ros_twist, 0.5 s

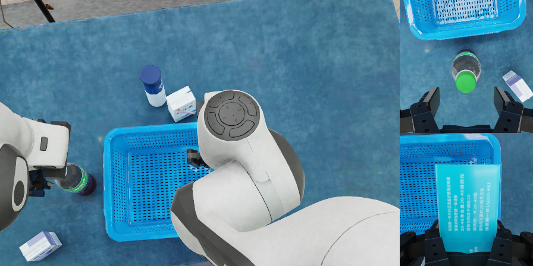R 369 -100 267, 1 -2 -100, -7 -100 2, 44. L 395 236 287, 0 0 -100, -99 14 0, 62. Camera 216 -38 1086, 26 -3 -97, -11 -99 0

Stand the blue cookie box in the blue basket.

right_twist: {linear: {x: -0.001, y: 0.000, z: 0.001}, angular: {x: 0.01, y: 0.00, z: 0.00}}
right_gripper: {position: 0.043}
left_twist: {linear: {x: 0.000, y: 0.000, z: 0.000}, angular: {x: 0.00, y: 0.00, z: 0.00}}
left_gripper: {position: 0.062}
